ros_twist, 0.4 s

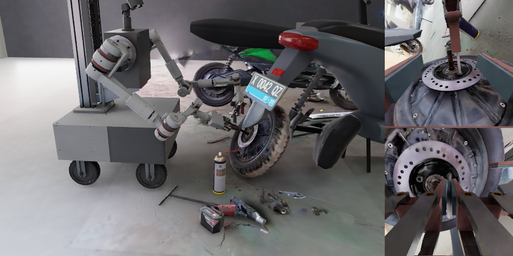R 582 100 276, 80 42 -43, -15 83 54, 5. L 595 163 316, 2 -90 -44, -47 38 -80, 78. Camera 514 -1775 953, -9 93 -34, 99 10 0

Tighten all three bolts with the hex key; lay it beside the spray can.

right_twist: {linear: {x: 0.002, y: 0.035, z: 0.020}, angular: {x: -0.23, y: 0.14, z: -0.28}}
right_gripper: {position: 0.000}
left_twist: {linear: {x: 0.000, y: 0.000, z: 0.000}, angular: {x: 0.00, y: 0.00, z: 0.00}}
left_gripper: {position: 0.078}
